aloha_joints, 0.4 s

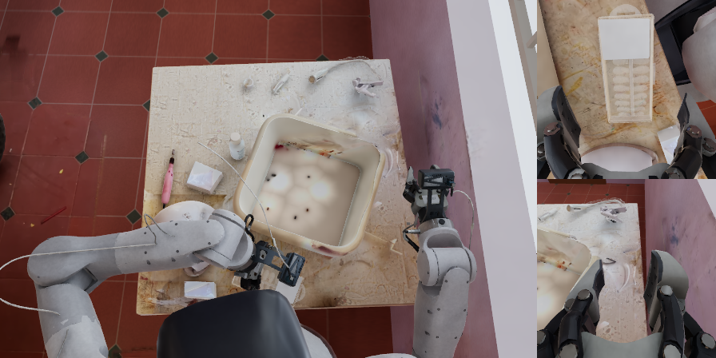R joints -103 -62 119 -127 -53 -5 47, 467 -407 220, 97 -1 -23, -1 -100 0, 41. L joints 25 -63 -11 -115 17 -31 -72, 252 -37 118, -16 -38 -91, -92 40 -1, 102. Camera 76 -43 1206, 36 0 -93, -3 -100 -1
[0.429, -1.103, -0.192, -2.009, 0.303, -0.548, -1.252, 0.81, -1.805, -1.088, 2.084, -2.224, -0.928, -0.085, 0.829, 0.33]

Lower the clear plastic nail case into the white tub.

[0.462, -1.084, -0.127, -2.002, 0.437, -0.557, -1.149, 0.81, -1.805, -1.088, 2.084, -2.224, -0.928, -0.085, 0.829, 0.32]
